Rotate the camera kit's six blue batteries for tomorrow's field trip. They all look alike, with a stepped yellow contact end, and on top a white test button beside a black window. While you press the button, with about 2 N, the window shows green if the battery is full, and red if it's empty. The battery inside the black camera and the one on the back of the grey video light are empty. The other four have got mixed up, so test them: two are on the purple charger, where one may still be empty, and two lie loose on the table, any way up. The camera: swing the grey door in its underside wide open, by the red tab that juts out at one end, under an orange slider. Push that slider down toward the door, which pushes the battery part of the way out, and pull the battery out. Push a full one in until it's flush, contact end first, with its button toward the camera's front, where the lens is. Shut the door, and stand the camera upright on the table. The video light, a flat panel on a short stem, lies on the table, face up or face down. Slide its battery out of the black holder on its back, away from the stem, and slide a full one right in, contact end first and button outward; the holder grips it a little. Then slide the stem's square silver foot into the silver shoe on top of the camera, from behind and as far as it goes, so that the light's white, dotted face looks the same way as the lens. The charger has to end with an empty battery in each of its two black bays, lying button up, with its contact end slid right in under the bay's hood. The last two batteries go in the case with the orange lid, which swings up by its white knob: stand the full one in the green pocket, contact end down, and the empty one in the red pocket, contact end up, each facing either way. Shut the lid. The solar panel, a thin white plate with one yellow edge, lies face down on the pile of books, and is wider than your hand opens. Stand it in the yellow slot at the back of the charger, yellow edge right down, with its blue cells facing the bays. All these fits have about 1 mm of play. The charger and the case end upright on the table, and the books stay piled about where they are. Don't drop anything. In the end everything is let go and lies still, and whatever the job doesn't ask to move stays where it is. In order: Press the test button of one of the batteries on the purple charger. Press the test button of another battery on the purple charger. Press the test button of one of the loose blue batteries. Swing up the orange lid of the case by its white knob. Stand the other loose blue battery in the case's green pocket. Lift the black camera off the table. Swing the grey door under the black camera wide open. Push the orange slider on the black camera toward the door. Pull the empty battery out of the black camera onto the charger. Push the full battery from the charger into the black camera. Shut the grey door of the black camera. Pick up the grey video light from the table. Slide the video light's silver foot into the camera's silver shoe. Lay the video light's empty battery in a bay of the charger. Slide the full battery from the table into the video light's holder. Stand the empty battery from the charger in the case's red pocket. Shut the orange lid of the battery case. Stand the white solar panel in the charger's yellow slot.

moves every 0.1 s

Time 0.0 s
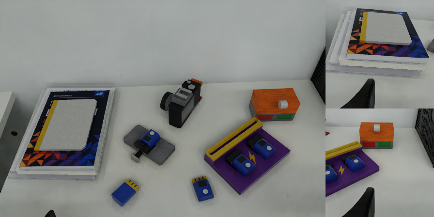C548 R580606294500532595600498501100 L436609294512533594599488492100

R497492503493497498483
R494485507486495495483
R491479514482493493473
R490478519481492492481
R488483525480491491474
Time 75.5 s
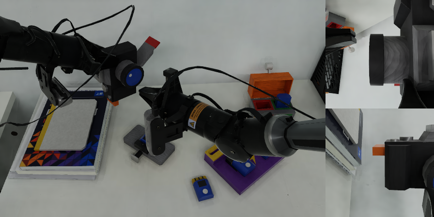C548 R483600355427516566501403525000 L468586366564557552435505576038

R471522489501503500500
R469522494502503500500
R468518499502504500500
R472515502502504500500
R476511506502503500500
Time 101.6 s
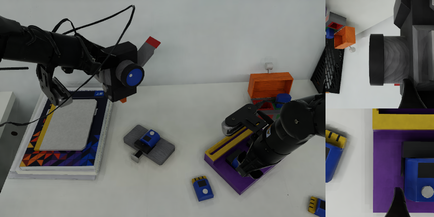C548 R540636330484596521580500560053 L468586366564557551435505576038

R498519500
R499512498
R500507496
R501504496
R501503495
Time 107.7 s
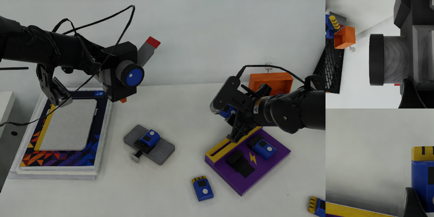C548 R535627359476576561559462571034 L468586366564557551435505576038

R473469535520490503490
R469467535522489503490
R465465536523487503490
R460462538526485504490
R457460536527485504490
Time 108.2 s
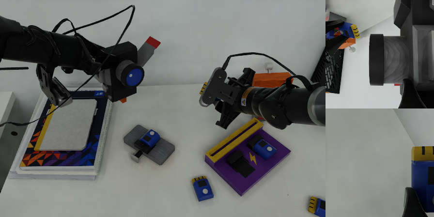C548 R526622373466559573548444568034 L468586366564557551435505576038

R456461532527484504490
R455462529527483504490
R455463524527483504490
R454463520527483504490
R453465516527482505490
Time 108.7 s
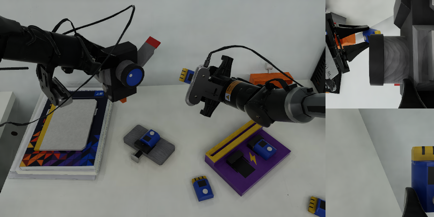C548 R514617383450538578535427558034 L468586366564557551435505576038

R453466512526482505490
R453468506526481506490
R454469502525481506490
R455471497525480506490
R456473494525480506490
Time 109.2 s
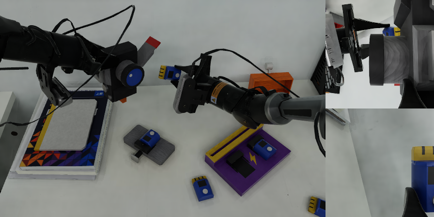C548 R500615386433517572525414544034 L468586366564557551435505576038

R466474493519485506490
R469476490516487506490
R472476489515488507490
R473475488515489507490
R477476489512491506490
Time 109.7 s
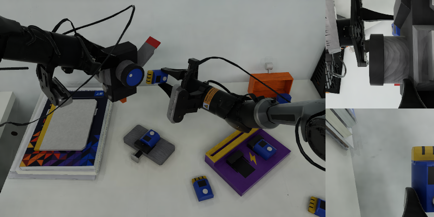C548 R493616384424507564522409535034 L468586366564557551435505576038

R479476490510493505490
R481475491508494505490
R482475490508494505490
R482476490508494506490
R482476490508494506490
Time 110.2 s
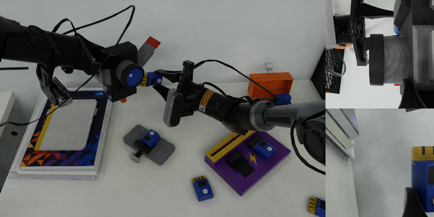C548 R489615382421503561521408532034 L468586366564557551435505576038

R481477490507495506490
R484476491507495505490
R486476493506496505490
R489476496506497506490
R490476496505497506490
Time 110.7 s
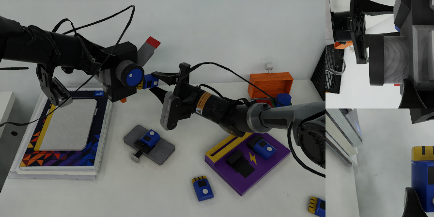C548 R487615380420503560520407531034 L468586366564557551435505576038

R490476496505497506490
R491476497505497506490
R492479497504497505490
R495486498503498503490
R498493499
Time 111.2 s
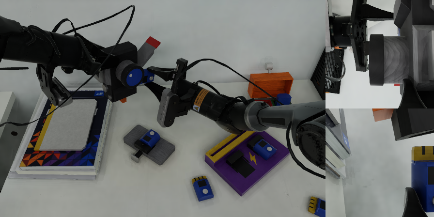C548 R484610379418497557523407528034 L468586366564557551435505576038

R500496500
R500498500
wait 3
R498498498
R496497496500501500490
R496498496
R495499495
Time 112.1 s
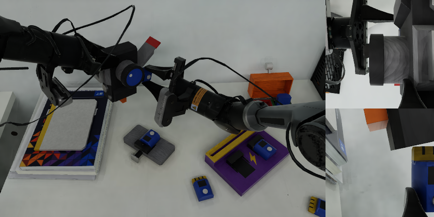C548 R483608378418495557524407527034 L468586366564557551435505576038

R496501496
R497503497
R499503498
R500503499
R498505499500501498490
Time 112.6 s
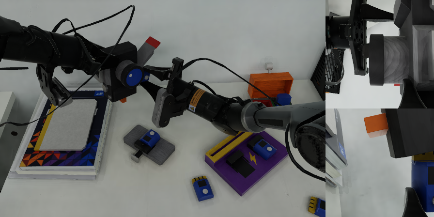C548 R482608378418495557524407527034 L468586366564557551435505576038

R497507499501501496490
R495505499503501494490
R494503500505501493490
R493500500506500492490
R493497501506500492490
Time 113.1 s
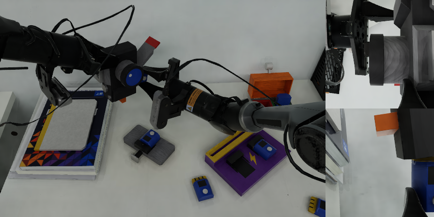C548 R481609378418497557519405523034 L468586366564557551435505576038

R494497499506500492490
R494496497506500492490
R494496496505500494490
R493496494504500495490
R491496491503499496490
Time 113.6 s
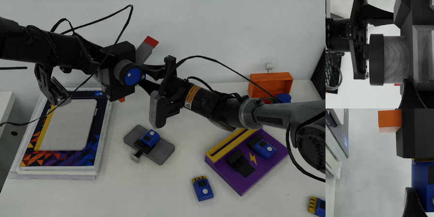C548 R480608378418501558511402517034 L467586366564557552434504575038

R491496491502499497490
R490496489502499498490 L502500499
R488496487 L502500499
R488496487
R492497490
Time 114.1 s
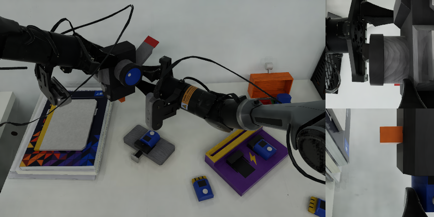C548 R478607376418502557508402515034 L468586366564557552435504575038

R495498493
R496499495
R496499495
R496499495
R497499496
R498499497
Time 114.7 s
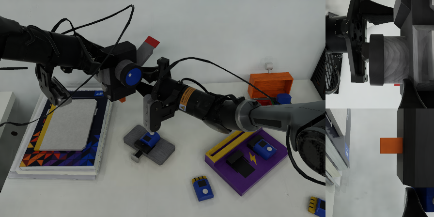C548 R476607375418502557508401515034 L468586366564557552435504576038

hold
hold
hold
R500500500500500500514
R500500500500500500507
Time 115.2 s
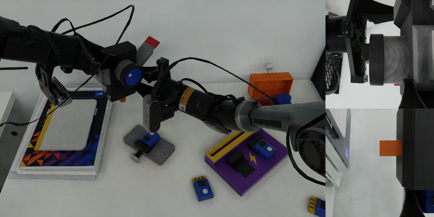C548 R476606374418502557508401515040 L468586366564557552435504576038

hold
R502501502
R502501502
R502501502
R502501502
R502501502
R501501502
R508501508500496500500
R515502513501492501500
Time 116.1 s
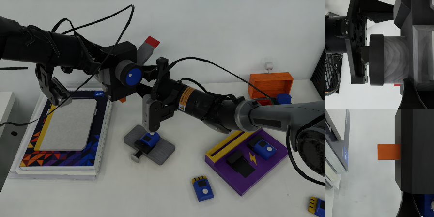C548 R476606374416501555508401515040 L468586366564557552435505576038

R521504516502488501500
R526507519502487501500
R520507514500491501500
R511506508499496500500
R504506504
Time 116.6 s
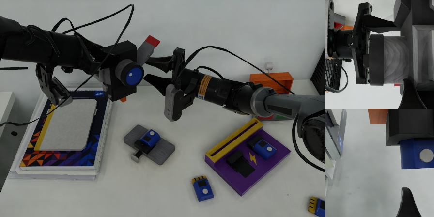C548 R484605380411497545510401513040 L468586366564556552435505576038

R500508501
R499509501499499499460
R499509500499499499460
R500508500499500499475
R500506500499500499495
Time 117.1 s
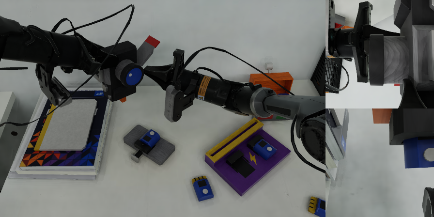C548 R483606380410498544509401514000 L468586366564557552435504576038

R500504501
R501503501
R500502501
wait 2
R493498494
R485497488
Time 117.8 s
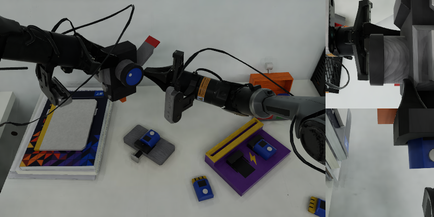C548 R483607380410499544509401515000 L468586366564557552435504576038

R480496484
R479492482
R481489484
R481487483
R484487485
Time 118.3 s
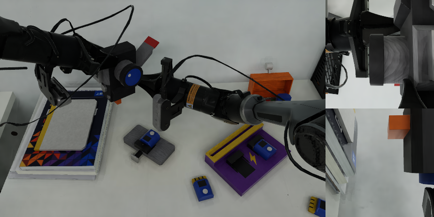C548 R476609375411501545507402516000 L468586366564557552435504576038

R488488488502498502500
R492489492502498502500
R495489494
R502490499
R508492505
R514494510
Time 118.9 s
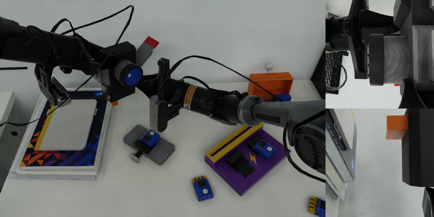C548 R476607374410500544508402516000 L468586366564557552435504576038

R518495513502499501500
R528495521503504498500
R535494526504509496500
R531494524504510496500
R533486523506512493500
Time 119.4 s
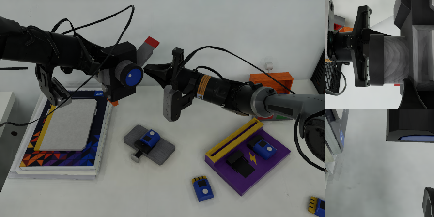C548 R485605380413500548506401510000 L468586366564557552435504576038

R537479523508515491500
R538473520510517489500
R537469518511517488500
R530468509511516486500
R524468501511514484500
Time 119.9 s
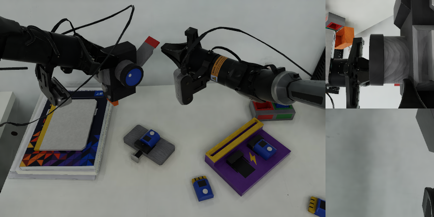C548 R496594386424505564490401496000 L468586366564557552435504576038

R513470489510511483500
R503471480510509483500
R493479477507505487500
R490487480504502491500
R493494486502501494500
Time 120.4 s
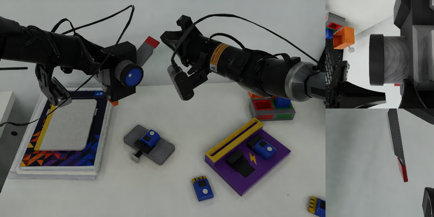C548 R496584380430511570472405486000 L468586366564557552435504576038

R496497490501501496500
R497497492501501497500
R498497493501500497500
R498497493
R498497493
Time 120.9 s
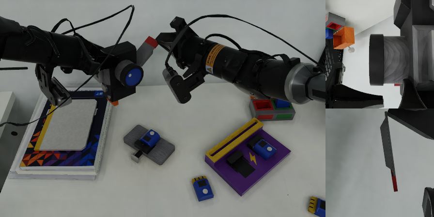C548 R494582376430512570468407484000 L468586366564557552435504576038

R497497492501500497500
R499498494
R501498497
R503499499
R503500500
R503500500
R503500500
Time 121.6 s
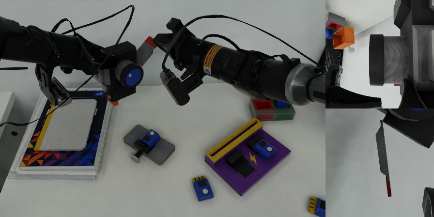C548 R492582374429513570466408483000 L468586366564557552435504576038

R502500500
hold
hold
hold
hold
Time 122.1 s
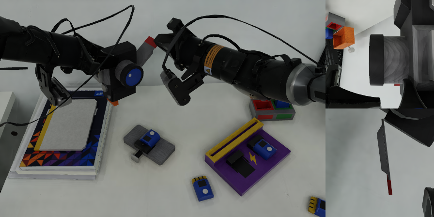C548 R493582374430514570465408483000 L468586366564557552435504576038

R492500508
R484501515
R479503520
R478510520
R486517519
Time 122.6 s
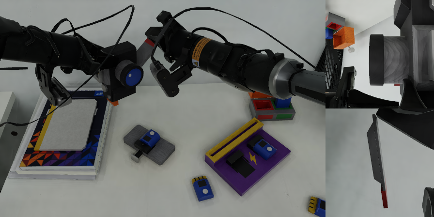C548 R488581380430512571466407483000 L468586366564557552435504576038

R493520517
R502524515
R507526513
R510528512
R510529510
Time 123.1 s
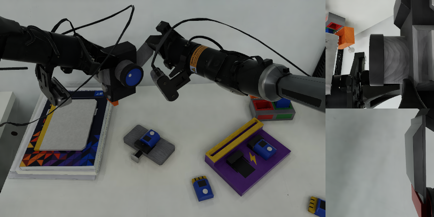C548 R487589384430514570465408483000 L468586366564557552435504576038

R507533507
R505536505
R502537502
R499537499
R495535496
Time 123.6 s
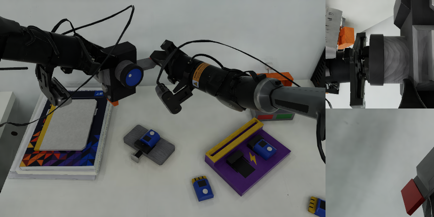C548 R489601385430514570465408483000 L468586366564557552435504576038

R491533493
R487531490
R483529486
R481526484
R482522485
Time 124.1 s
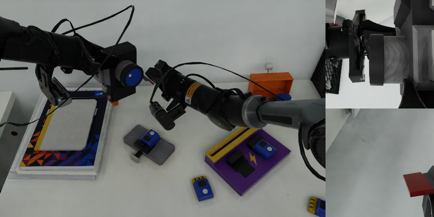C548 R486609381431514571465408484000 L468586366564557552435504576038

R486516489
R488513490
R489511491
R489511490
R490511492
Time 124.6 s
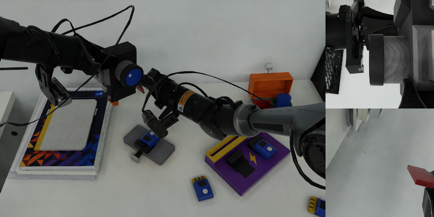C548 R481612378431514571465408484000 L468586366564557552435504576038

R490511492
R491510492
R490509491
R490509491
R492508493
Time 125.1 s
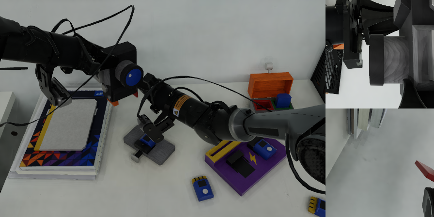C548 R479613376431514571465408484000 L468586366564557552435504576038

R494508495
R495507497
R496507497
R496507497
R496506497
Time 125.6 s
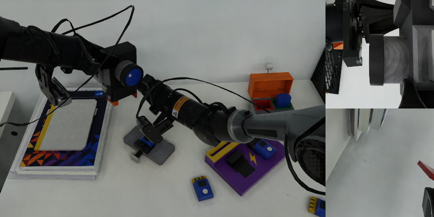C548 R479614375431514571465408484000 L468586366564557552435504576038

R496506497
R497503498
R497501498
R497500498
R498499498
R498499498
R498499499
R498500499
R498499499
hold
R509500500 L504504499503505506490
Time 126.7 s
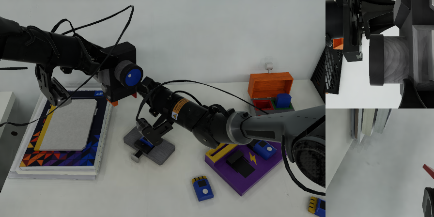C548 R478615375431514571465408484000 L468586366564557552435504576038

R520501500 L507509499506510511490
R528501498 L509513498508514516490
R535497498 L509515499509516518490
R538492496 L507517499509516519490
R540490495501503501500 L505518499509516520490
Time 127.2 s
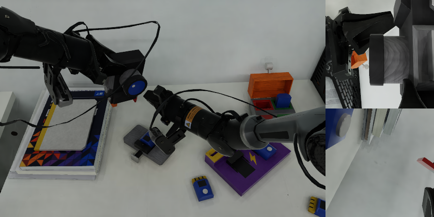C548 R485618370429515568465408484000 L472590365562564546451485586038

R538478503503505502500 L504518500509516520490
R536467513505507503500 L504517500508515519490
R529468516505506503500 L501513501506511514490
R531466518505507503500 L501511501506510513490
R534465518505507502500 L500511502506511513490
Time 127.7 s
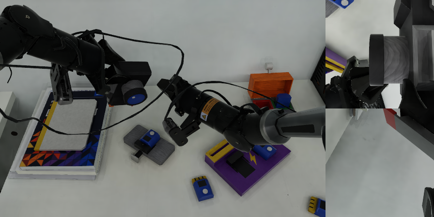C548 R494608371431510572467408481000 L474594365557571542471470591038

R535465519505508502500 L500511502507511514490
R540467521505509502500 L500512502507512514490
R545472523504510502500 L500513502507512515490
R544477522503509501500 L500512503507512514490
R547484523502510500500 L499512504507512514490
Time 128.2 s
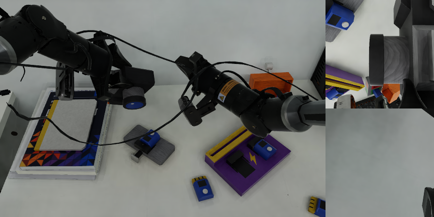C548 R505598378438503578468408478000 L476598364553576538490461591038

R550489523502511500500 L499512504507512514490
R550492523501511500500 L499511504507512514490
R539494517500508500500 L499512504508514516490
R526494511501505500500 L500514505509516518490
R517494506500503500500 L499515506509517519490
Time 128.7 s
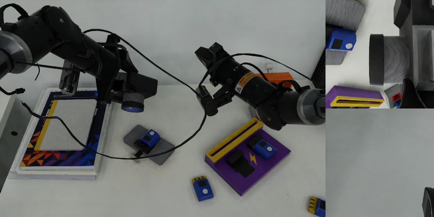C548 R516597383444502583466408480000 L478602365546581536514454587038

R513494505 L499516506509518519490
R513494505 L499515507509518519490
R514494505500503501500 L499515507510518520490
R512495504 L499515508510519520490
R507498503 L499514509510519520490
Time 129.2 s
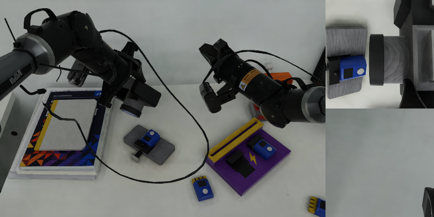C548 R518595384446501584466408480000 L480608365537587533544452576038

R503500501 L498514510510519520490
L498513510510519519490
L498513510510519519490
L499513511510520520490
L499512513510520520490
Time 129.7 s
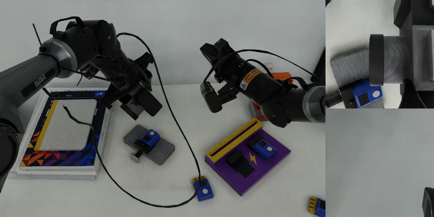C548 R519595384446502584466408480000 L482613366527591532568458560038

L500511514510520519490
L500511513510520519490
L500511513509520519490
L501510513509520520490
L501509514510520519490
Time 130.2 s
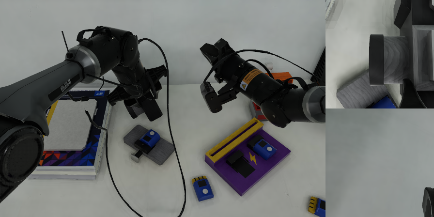C548 R519595384446502584466408480000 L484620369515593534590473533038

L501509514509520520490
L502509514509520519490
L502509514509519518490
L501509513509518517490
L500504512507513512490
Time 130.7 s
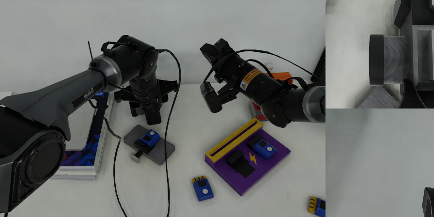C548 R519595384446502584466408480000 L487625370505593536599491510038

L499503513507510509490
L498503512506507506490
L498504512506506506490
L499503511506505505490
L498505509505504504490
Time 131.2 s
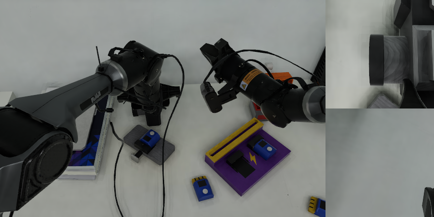C548 R519595384446502584466408480000 L487628371503593538600495504038

L498505509505504504490
L497507508505503503490
L496506507504503503490
L496505506504502503490
L496504505503502504490
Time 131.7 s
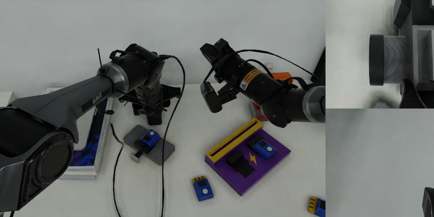C548 R519595384446502584466408480000 L488629372504592540600495502038

L496504504502502504490
L496503504502502503490
L495503504502502503490
L496503504502502503490
L497503503
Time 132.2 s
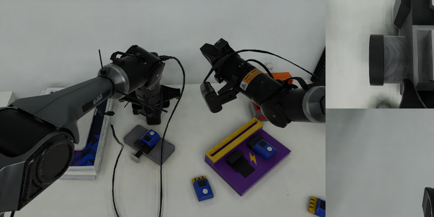C548 R519595384446502584466408480000 L487629373503591541600497501038

L498502502
hold
hold
hold
L499500500500499500526
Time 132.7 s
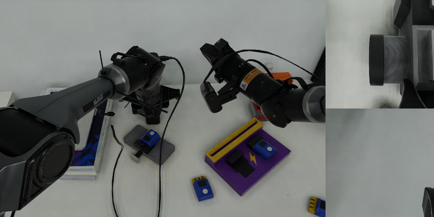C548 R519595384446502584466408480000 L487629373502591542600498500038

L500500500500499500526
L499501499500500500519
L500501498
L500501498
L499501498
